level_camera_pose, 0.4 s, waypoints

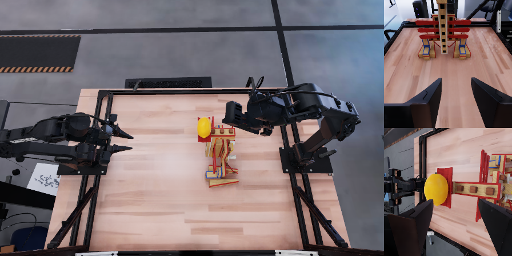R 124 638 310, -60 77 23, 80 61 3, 55. L -228 771 296, 88 48 -1, 0 -1 -100, 37. Camera 1024, 0 91 42, 100 0 0
R531659328440577523580561503055 L443693324588548499500499400037

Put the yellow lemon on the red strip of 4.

R533659327441577523580560503055 L444694324586550499499499400037
